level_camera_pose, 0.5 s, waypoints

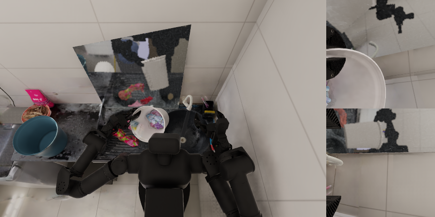R 234 805 439, -13 27 95, 99 0 14, 105. L -171 970 534, 77 9 63, 61 17 -77, 15. Camera 1275, 0 87 50, 100 0 0
R559701360487527595599500514105 L457743384577509563561517423015

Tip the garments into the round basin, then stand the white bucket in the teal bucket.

L477745381584503554551528419000
